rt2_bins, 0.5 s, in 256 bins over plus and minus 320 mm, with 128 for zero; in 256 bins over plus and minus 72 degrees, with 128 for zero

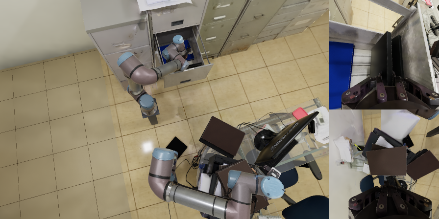R 480 -413 1335, 28 -24 -93, -1 97 -25, 1. L 409 553 911, 20 -33 -92, -2 -94 33, 35. Camera 39 -107 2306, 6 23 -97, 97 -26 0

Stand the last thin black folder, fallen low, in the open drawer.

0 128 128 128 128 128 128 254 128 136 155 132 128 128 152
